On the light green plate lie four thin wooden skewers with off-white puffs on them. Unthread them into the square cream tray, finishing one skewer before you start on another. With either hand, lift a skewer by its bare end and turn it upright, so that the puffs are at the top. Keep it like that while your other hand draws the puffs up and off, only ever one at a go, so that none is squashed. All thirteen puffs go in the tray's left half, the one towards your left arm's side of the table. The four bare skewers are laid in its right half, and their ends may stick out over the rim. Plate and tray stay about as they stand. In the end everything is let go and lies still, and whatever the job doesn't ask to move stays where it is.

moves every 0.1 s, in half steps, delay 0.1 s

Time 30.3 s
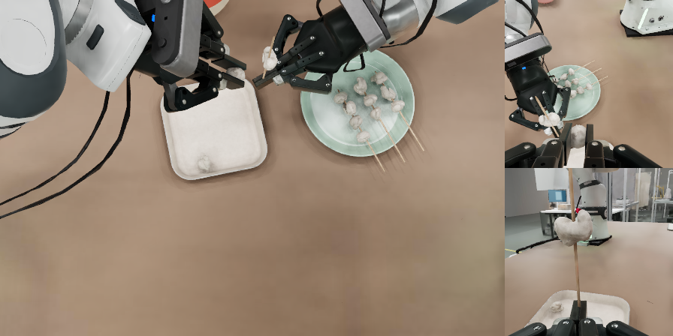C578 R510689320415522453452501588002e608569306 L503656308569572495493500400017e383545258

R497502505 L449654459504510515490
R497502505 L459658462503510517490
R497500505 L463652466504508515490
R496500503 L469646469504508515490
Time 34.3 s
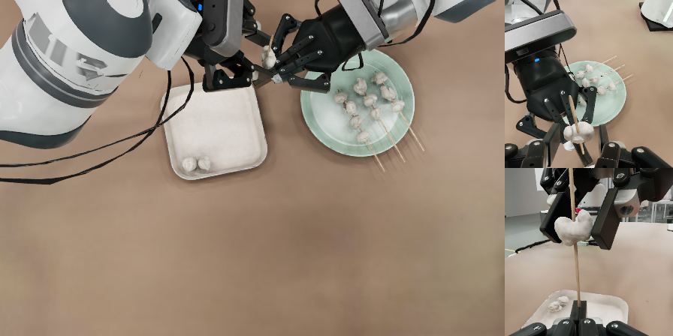C578 R510689320415522453452500588002e608570307 L515671322571570497495500400036e400552273

L502502501500500500474
L502500501500500500483
L502500501500500500484
L500472500500500500484
L500444500
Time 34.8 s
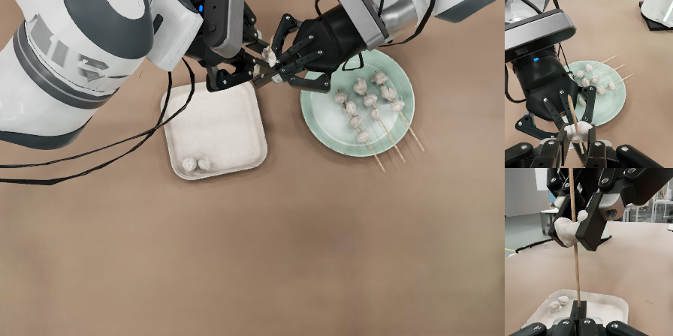C578 R510689320415522453452500588002e608570307 L515671322571570497495500400021e400552273

L500408500
L498374499
L494352495
R499506497 L489342490
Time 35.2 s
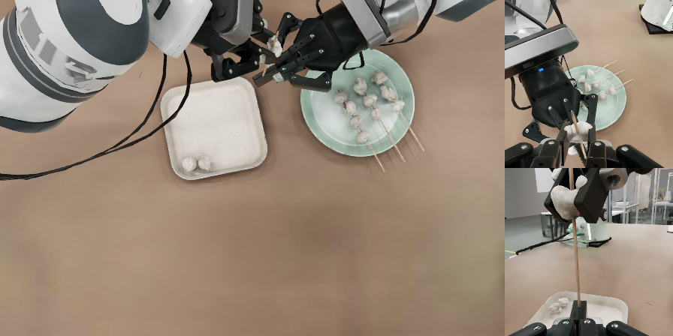C578 R510688321414520453452500588002e608570307 L516663323569572497495501400021e397551270

R501510498 L453374461498500495490
R502512496 L415408433496502494490
R503514499 L393482418496504498490
R503508499 L383550408496508504490
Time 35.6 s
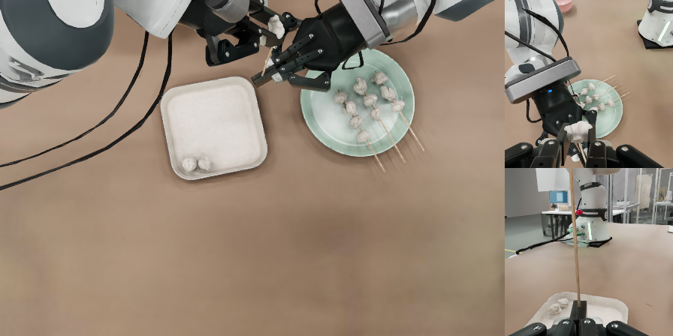C578 R510689320415521453451500587002e608569306 L513648321570571499497502400021e388547264

R504502497494506490498 L394612416497510510490
R504500496491512482498 L412648430500514513490
R509496491483524467498 L430660447502514514490
R512488488477536453498 L443666458505514513490
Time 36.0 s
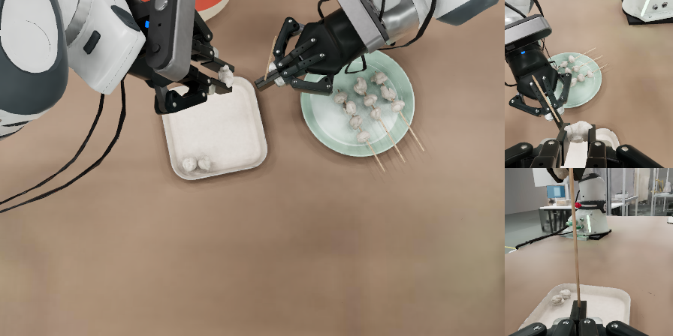C578 R511692320415525454454505588002e608569306 L499663310567574495493500400021e385545260

R516478481472544444498 L453664465505512513490
R522472478470548438498 L458662468505512513490
R527468473471550437498 L467644472505512513490
R530468475469550436498 L476628477504510511490
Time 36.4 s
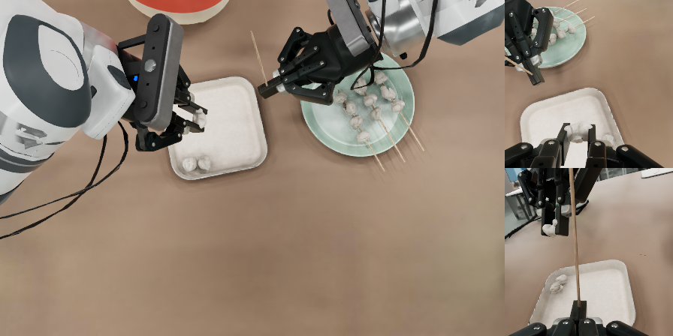C578 R514695318417544465475526593002e607561296 L491687304560580492488499401021e395549267

R530470475469552436498 L487604487505508507490
R530472475469554437498 L493586492504506504490
R527476473470554438498 L498564499506504501490
R527482469469552437498 L502546505
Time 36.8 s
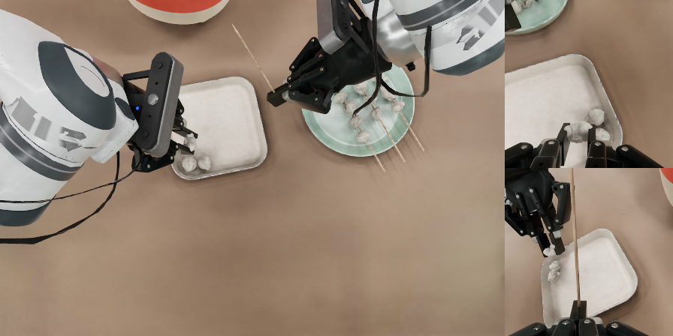C578 R518694315429566476509542590002e607553282 L487703300556582489484498401021e404555274

R520484463469552437498 L503526508505502498514
R513486464472546444498 L504512509505502498510
R509488469478540455498 L504502506504502497510
R504490466479540456498 L502498505
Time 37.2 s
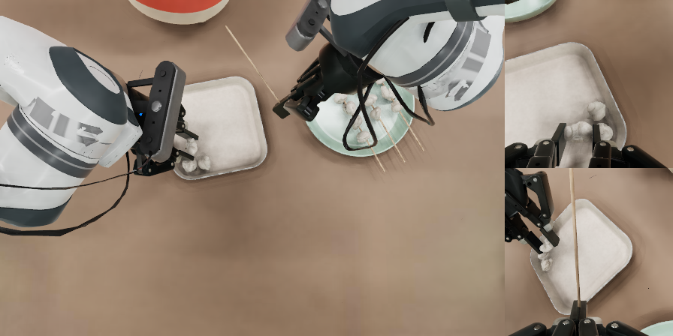C578 R520694311448582479540546579002e607550274 L487708300555583490484498401030e408558276

R505492471483534467498 L500496504
R503494468481536462498 L500496504
R504492473484530470498 L501496503
R496492462480536459498 L500468500
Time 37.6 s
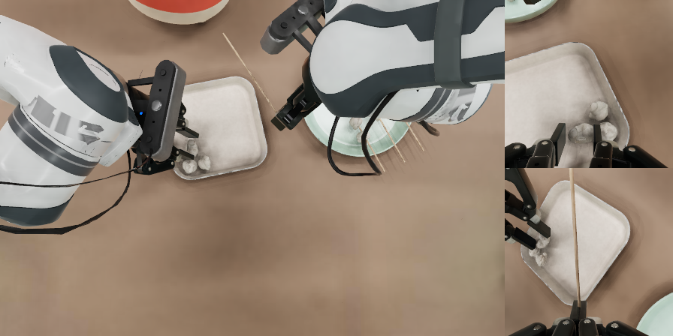C578 R520694306461590478559542568002e606550271 L487708301555583490483500401031e408558276

R489492454476540454498 L498438499
R487490458478536460498 L497440501
R479492452476540454498 L466400505498494490521
R478498446470544447498 L436368508496488485521
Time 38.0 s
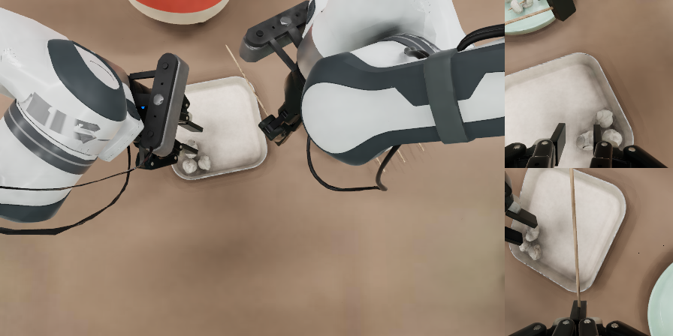C578 R519694300476594476576534555002e605550271 L489703302557582491483501401032e405555274

R475504443468548439498 L403342516495484478519
R469508442467550437498 L381324519494482472509
R470532452470546443498 L385344512494484472500
R474554462476540450498 L394370501492488476500
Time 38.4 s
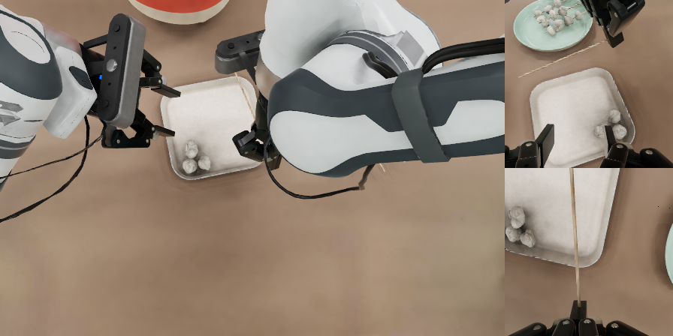C578 R517693290495594466592517535002e600553273 L480685308565576496491503400052e389547265

R481574479482528464498 L425416485493494483500
R489584490487518473498 L453454479493498492500
R495560497491512482498 L471480477493500496500
R495534502495508488498 L483492480494500499500
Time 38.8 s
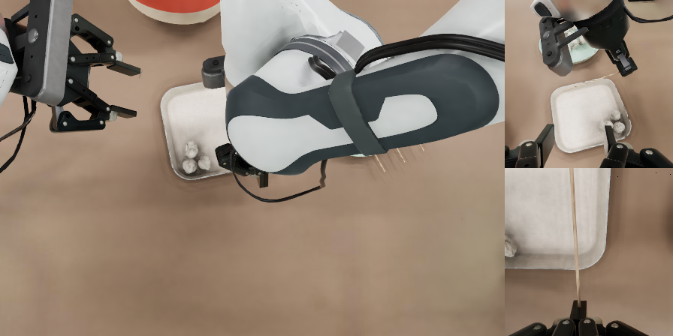C578 R515703286505591459597505523002e591559279 L471672310571570499496503400052e372543253

R494510504497508492498 L487496485495500502500
R494496504499506493498 L488496488
R496492504499506493498 L491496491
R498494504499506493498 L493494492
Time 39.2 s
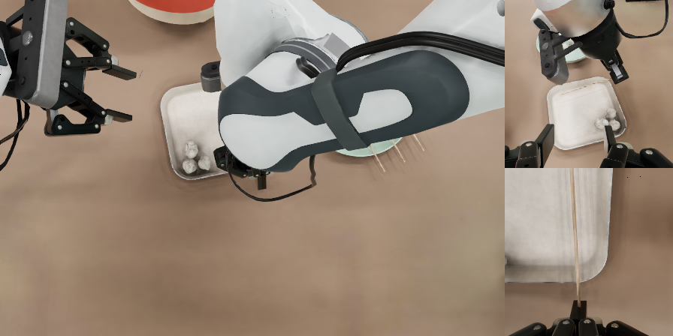C578 R514706286506591458598503521002e588562281 L470672308571570498496501400052e371543252

R500496500498504495498 L496496496
hold
hold
hold
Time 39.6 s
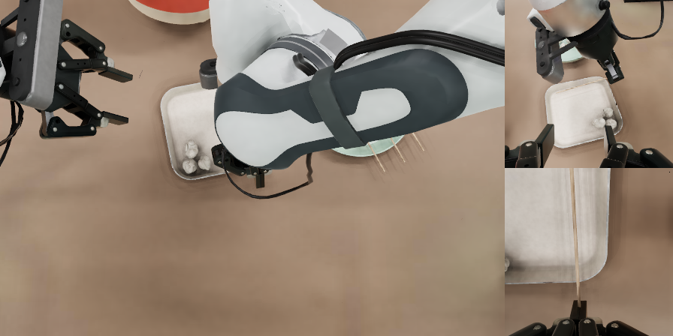C578 R514705286507590458598501519002e588562281 L469671307571570497496501400052e369543251

hold
hold
hold
hold
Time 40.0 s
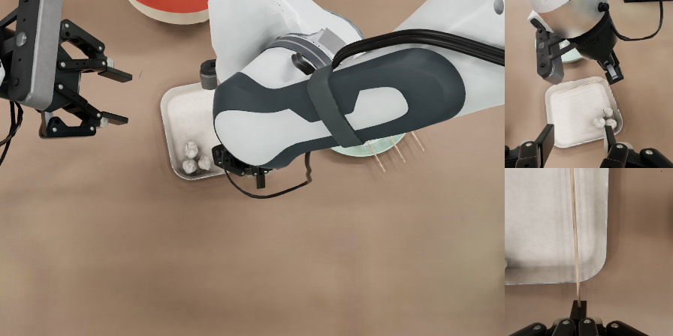C578 R514706286507590457598501519002e588563281 L469671307571570497496501400052e369543250

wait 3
R500498500500500500514
R502500501500500500511
R502500501500500500509
R503500499
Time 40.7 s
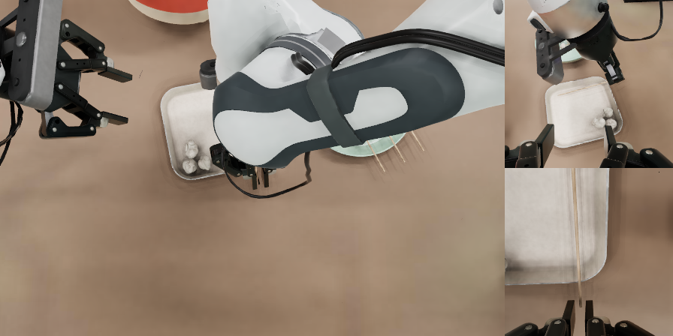C578 R514706286507590457598501519013e588563281 L469671307571570497496501400052e369543250

R504476500
R506454501
R536424509512496504500
R563398518523492507500
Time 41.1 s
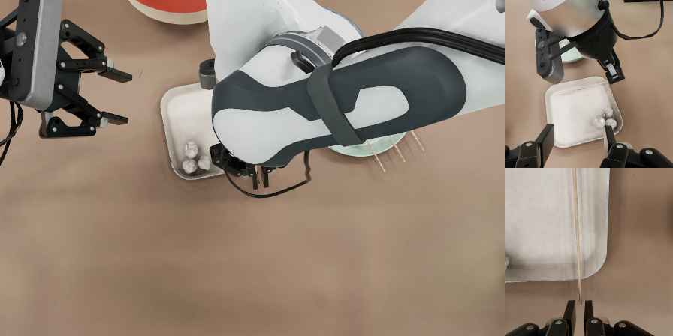C578 R514704286508590457598501520013e589561280 L469671307571570497496501400052e369543250

R606396526536488509500
R643404527542486510500
R667428527536484509513
R678448528527482509513
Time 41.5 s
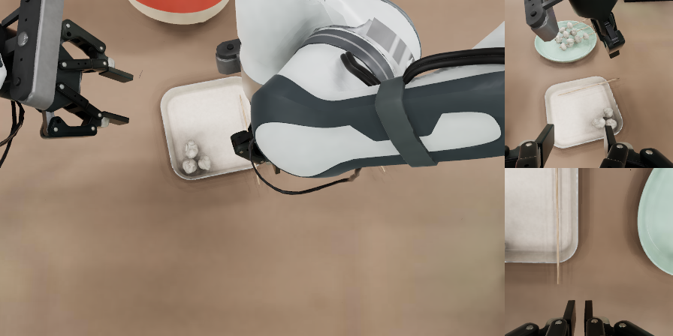C578 R524691291508595470596500526014e600552271 L469671307571570497496500400052e370543251

R679472531510478507509
R674490535498476504500
R648500531492478503500
R621504522489482499500
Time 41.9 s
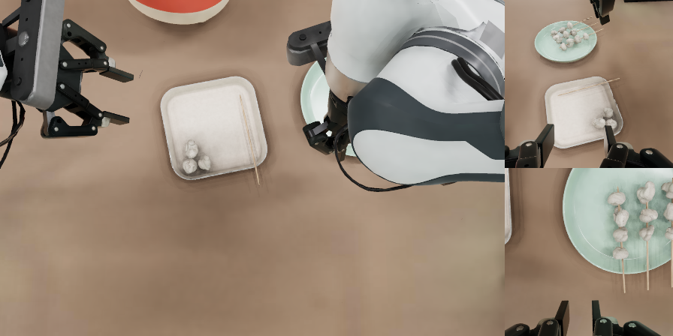C578 R547687295510596475594499535025e615545261 L469671307571570497496500400052e370543251

R575502511491486500500
R544498502495490502500
R521496497499492502500
R515494496501494503500
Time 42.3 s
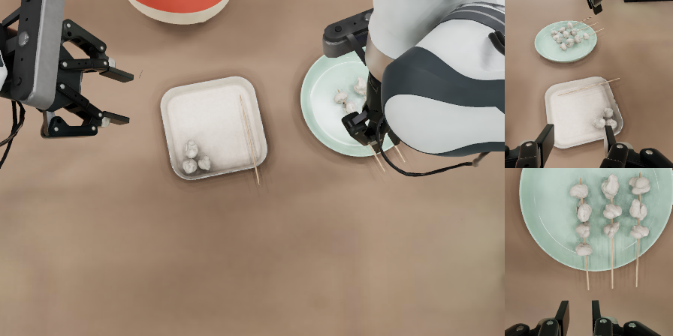C578 R557688298512595471592500540025e618545261 L469671307571570497496500400052e370543251

R513494495
R513494495
R513494497
R510496498
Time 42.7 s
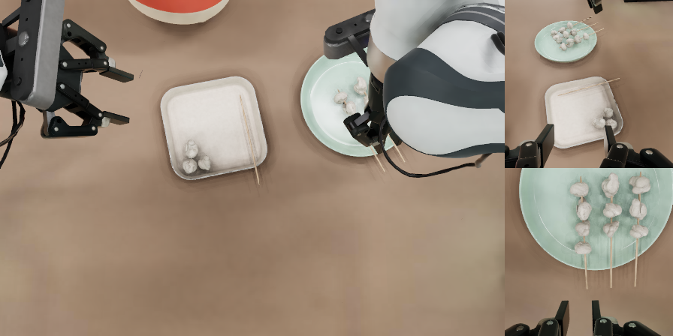C578 R558688298513595471591500541025e619545260 L469671307571570497496500400052e370543251

R507498499
hold
hold
R496502500
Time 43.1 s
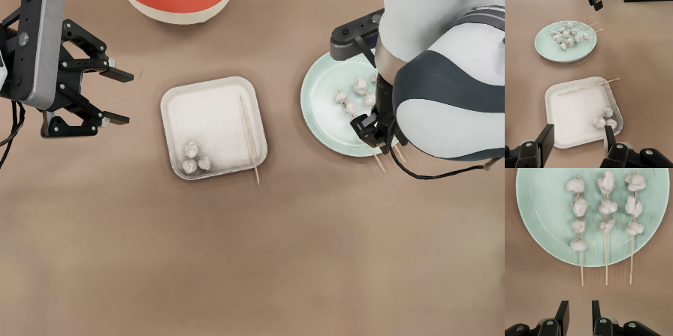C578 R560687297512595472591501542025e620544259 L469671307571570497496500400052e370543251

R495502502
R495502502
R495502502
R495502502
R495502502
R495502502
R496532498
R498560495
R503592486
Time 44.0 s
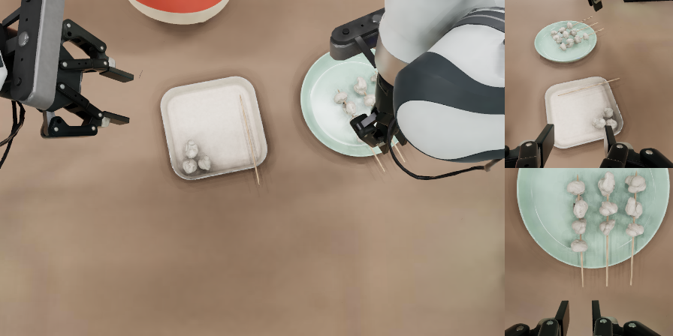C578 R559688298512596473591501542025e619544259 L469671307571570497496501400052e370543251

R506616479
R507610477
R504596478
R503578481
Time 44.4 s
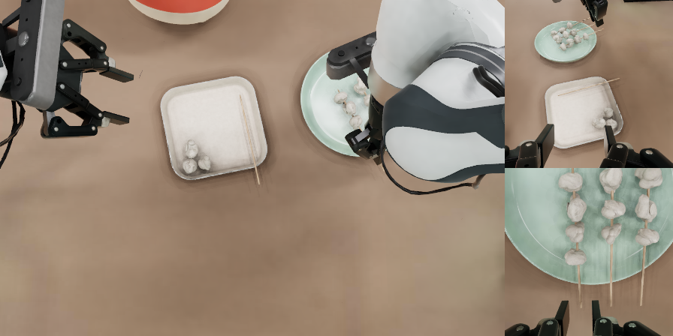C578 R561701296512596474591500542025e613547266 L469671307571570497496501400052e370543251

R500568482
R499546484497500501475
R499530488497500501475
R498516490497500501478
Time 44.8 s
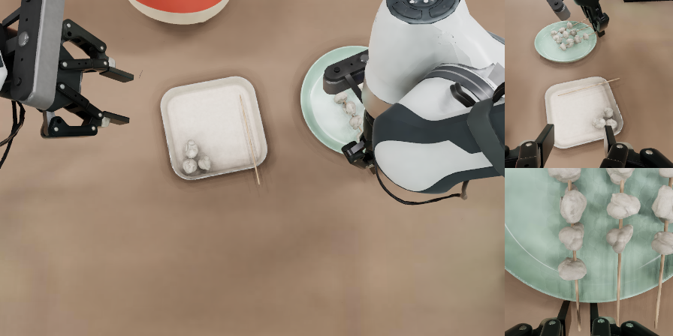C578 R561710294512595473591500542017e607550271 L469671307571570497496501400052e370543251

R498508495497500501489
R498506495
R498506495
R498488495
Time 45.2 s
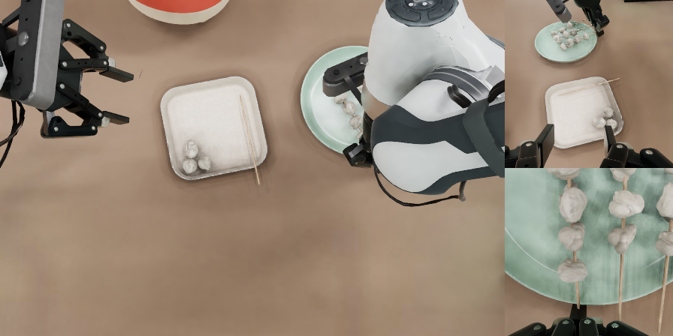C578 R561711294512595472591501542003e606550272 L469671307571570497496501400052e370543251

R498472495
R500442496
R500414496
R500404496
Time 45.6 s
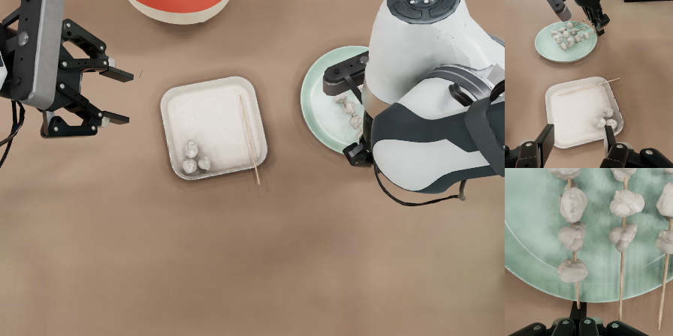C578 R561709293512595472591501542003e607549271 L469671307571570497496501400052e370543251

R502406496
R504430496
R507456495
R510474494
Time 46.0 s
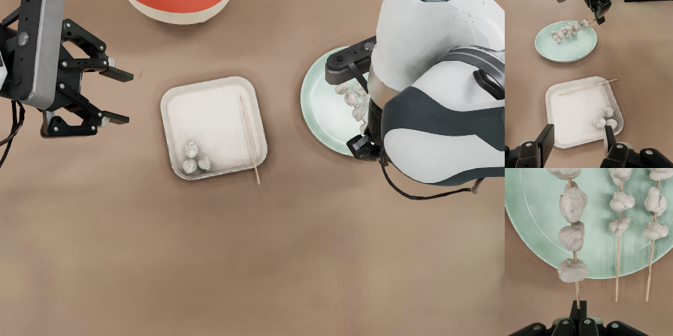C578 R560698294511595472590502543003e614546264 L469671308571570497496501400052e370543251

R511486492
R513488491
R513488493
R510488494
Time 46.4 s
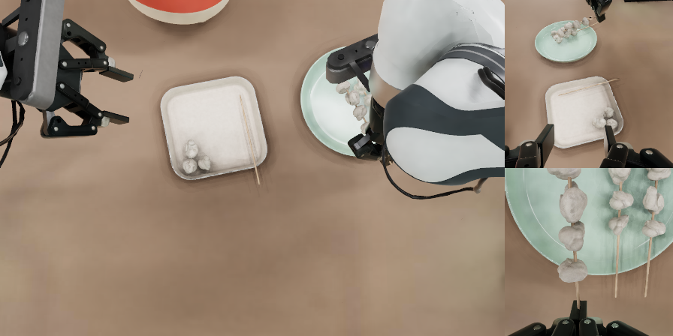C578 R560697293511595472590502543003e615546263 L469671308571570497496501400052e370543251

R506490496
R504492500
R504496502
hold
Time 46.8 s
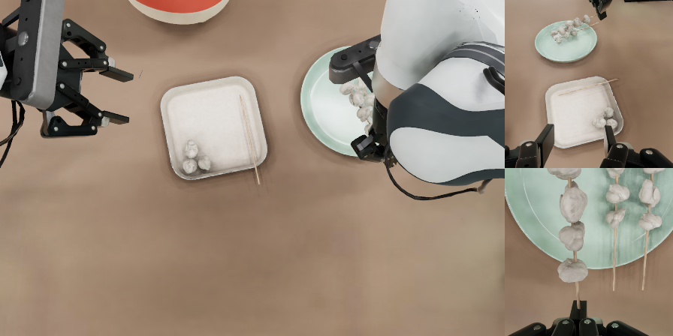C578 R561696293512595471591502542003e616545262 L469671308571570497496501400052e370543251

hold
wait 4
R488498505503488504498
R480494508505478507498
R461488516511458514498
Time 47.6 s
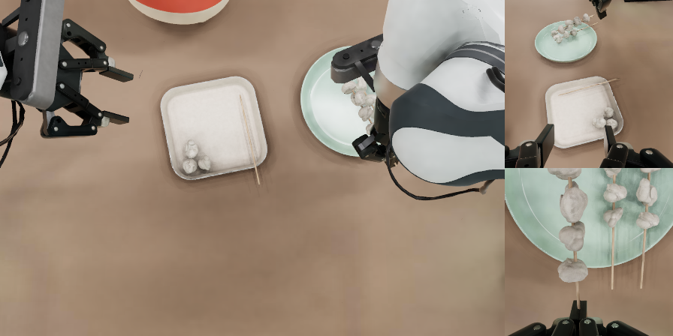C578 R561696293512595471590502543003e617545261 L469671308571571497496501400052e370543251

R442482522516440521498
R429476527520430528498
R422474526521424530498
R424474527521422530498
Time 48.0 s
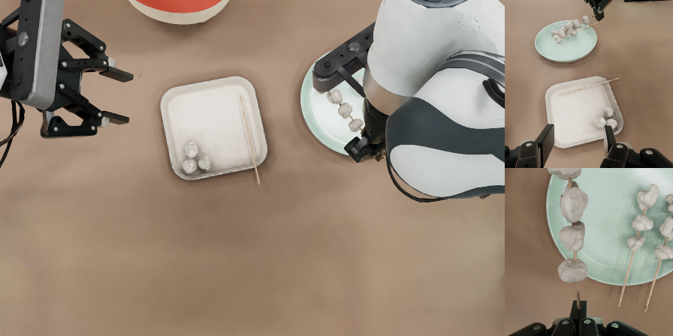C578 R555693296508598480577507564003e617545260 L469671307571571497496501400052e370543251

R423474529521420530498
R423474529521420530498
R423474529521420530498
R423476529518422536498
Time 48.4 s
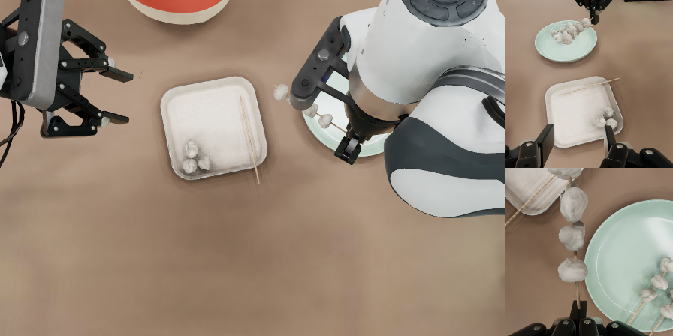C578 R545690300499599490548509587003e618544257 L469671307571571497496501400052e370543251

R420480530515426541498
R422484531511432550498
R428490533510438556498
R441500533506448555498
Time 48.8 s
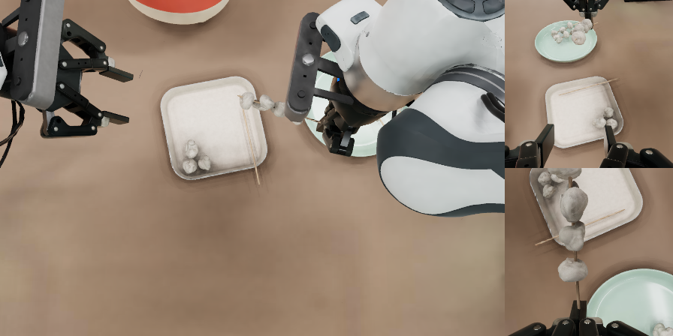C578 R534686304481598492514510598003e618544257 L469671308571571497496501400052e370543251

R454508531508460546498
R456514534506464546498
R459516533507472539498
R454518538501474543498
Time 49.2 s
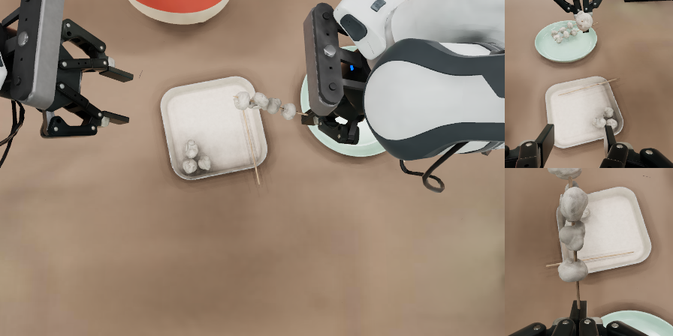C578 R528685306459590487493511599003e617545259 L469671308571570497496501400052e370543251

R459518529501478534498
R454518538497478543498
R451520545494476553498
R449524553490474564498
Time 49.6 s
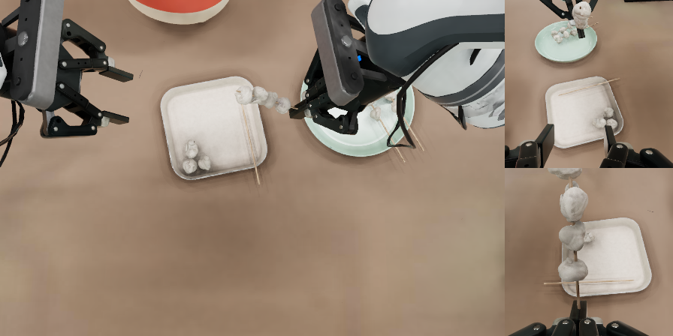C578 R523685308442579480481511598003e614546264 L469671308571570497496501400052e370543251

R451530563490474569498 L522486509
R453536568489474571498 L546474516
R450542565490474569498 L585452531
R450546560489476566498 L617436543
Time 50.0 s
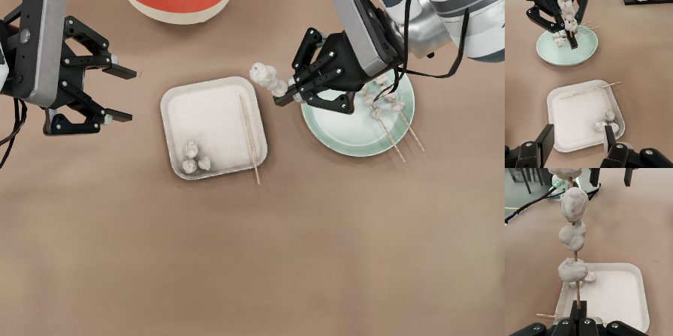C578 R517683313422552465464510593003e608551277 L472669308572570498495502400052e370543251

R453550550492480556498 L641432552
R459550542493482546498 L652436558496500504500
R471548528497488528498 L654450559496498504500
R479540516502492514498 L651464560495498506500
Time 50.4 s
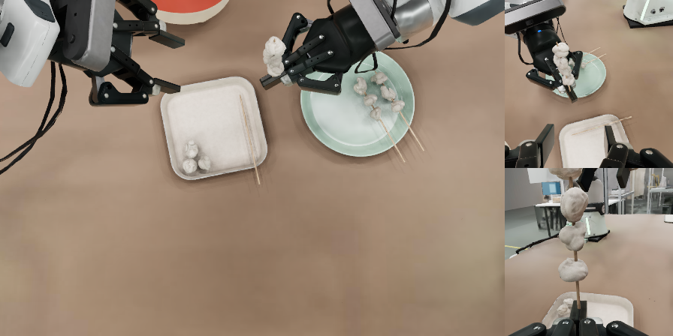C578 R512685319414525455454504589003e601562295 L489655314573568498494503400052e374544253

R487532507504494506498 L635498547495498506500
R492522503504496502498 L620524537495498506500
R495520502 L598552527495496506500
R497522501 L584566519495496506500
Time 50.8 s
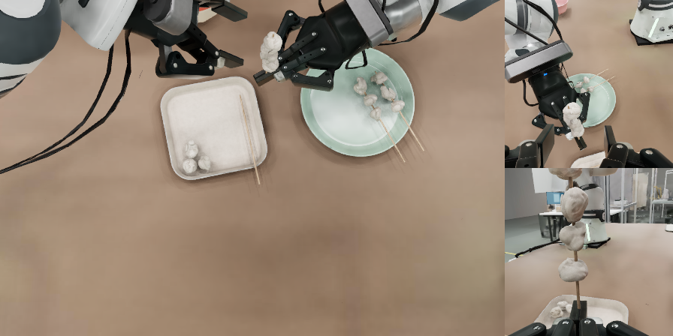C578 R510686321414521453453502588003e599567299 L506650319573569498494503400052e383545260

R498524499 L560556514496498504500
R499522497 L542542514495498502500
R501518498 L527526513
R502510501 L520516514
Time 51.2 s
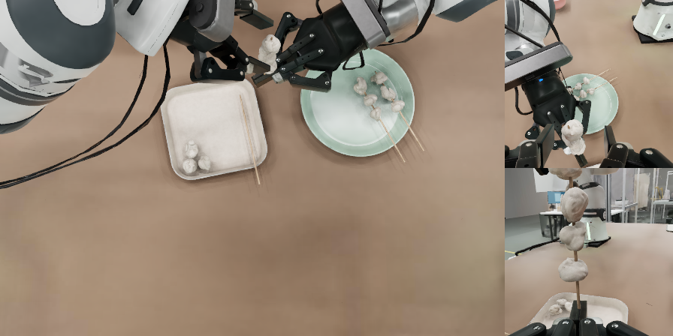C578 R510688320414521453452501588003e598568300 L513656320571570497494501400052e391548265

R502504501 L514512512
L513514511
L511514510
L509512509
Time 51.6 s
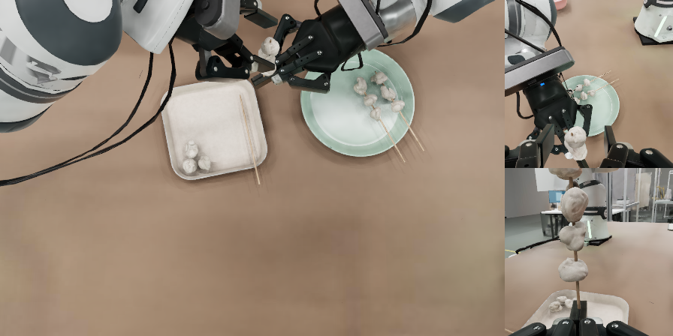C578 R510690320415521452452501587003e598569301 L514656320572570497495501400052e392548266

L505508507
R503496499 L503502504
R501496498
R501496498 L499496497
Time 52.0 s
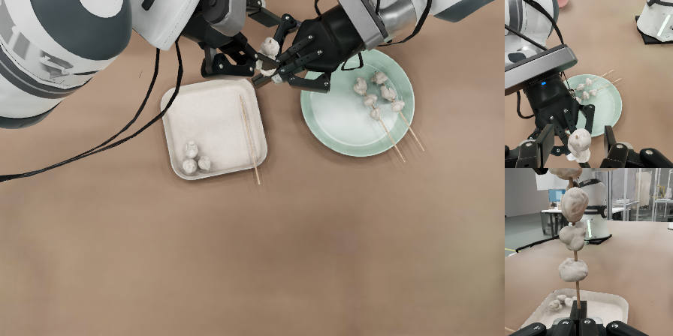C578 R510690321415522453452501587003e598569301 L515658322572570497495500400052e394549268

R501494498 L497496496
R503494499 L497498496
R502494501 L496498498
R503496499 L496498498
R503496499 L496498498
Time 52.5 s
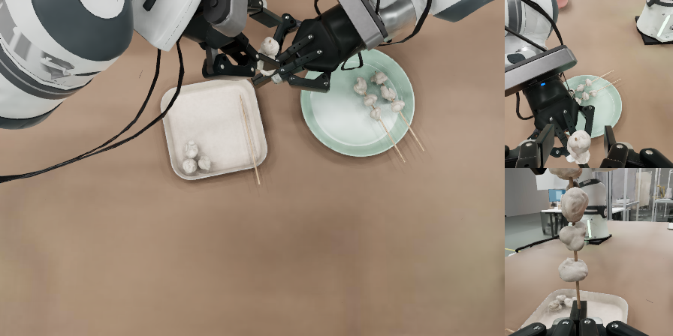C578 R510690321415522453452501587003e598569301 L516658321572570497495500400052e394549268

L496498498
R502500496 L496498498
R502500496 L496498498
L496498498
L496498498
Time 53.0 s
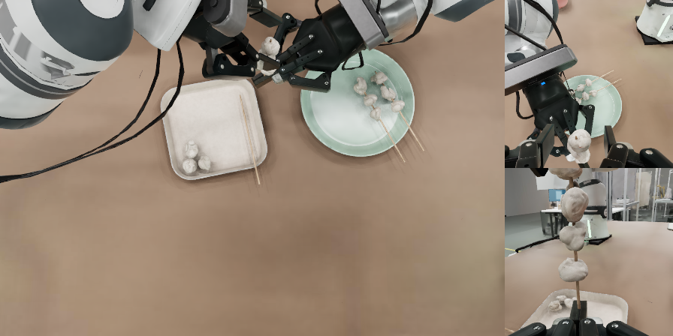C578 R510689321415522453452501587003e598569301 L516658321572570497495500400052e394549268

L496498498
L495498497
L495500497
L495502497
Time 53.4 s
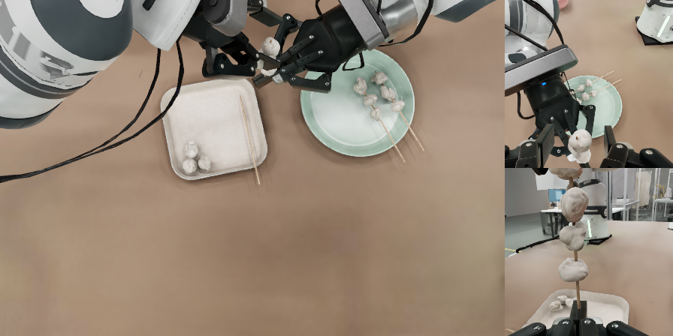C578 R510689320415522453452501588003e598569301 L516657322572570497495500400052e394549268

L496502498
hold
hold
hold
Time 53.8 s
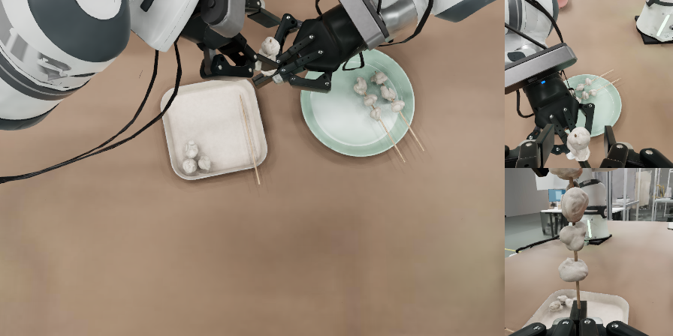C578 R510689320415522453452501588003e598569301 L515658321571570497495500400052e393549268

hold
L499504502
L497510501
L497510501500500500460
L500508500500498500460
L502504501500498500460
L504502502500498500465
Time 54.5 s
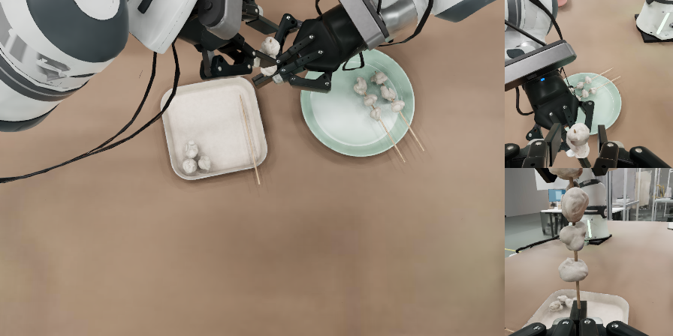C578 R510689320415522453452501588003e598569301 L514659321571570497495500400034e393549268

L504502502500500500475
L504502500500500500485
L504474500500500500488
L504446500500500500489
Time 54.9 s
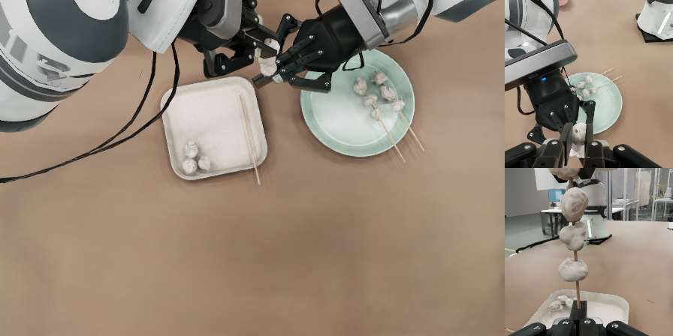C578 R510689320415522453452501588003e598569300 L514658321571570497495501400016e393549267

L481426488500500500489
L458414477
L423458457497500501490
R501506498 L393508440496502504490
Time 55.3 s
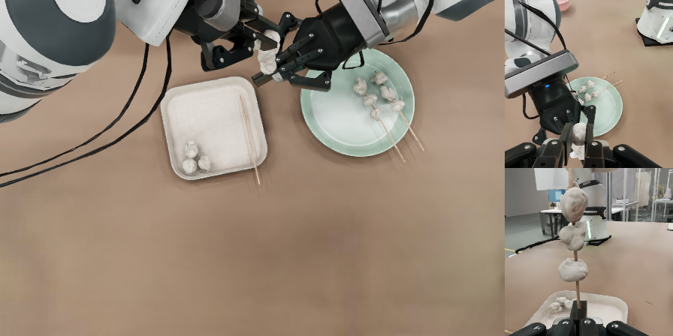C578 R510689321415522453452501588003e598568300 L513651321571570499495503400016e389547264

R501504498 L393582440495506511490
R500504500 L408632447496510516490
L429658458498512517490
L448668465498514517490
